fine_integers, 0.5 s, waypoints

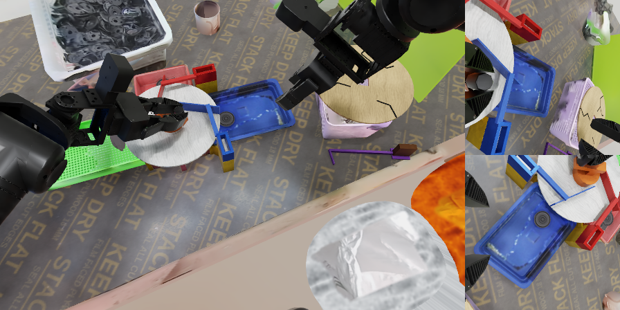R 505 -225 183, 33 26 -91, 61 -79 0, 57. L 566 1 136, 17 -80 -57, -98 -21 0, 21. Camera 169 21 705, 41 -15 -90, -34 -94 0
50477,-22507,18259,-27819,-9532,-6132,5666,56585,55,13643,18389,-14863,9589,2125

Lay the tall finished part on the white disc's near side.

50485,-22535,18257,-27823,-9528,-6125,5770,56381,845,14433,18397,-14833,9533,4502
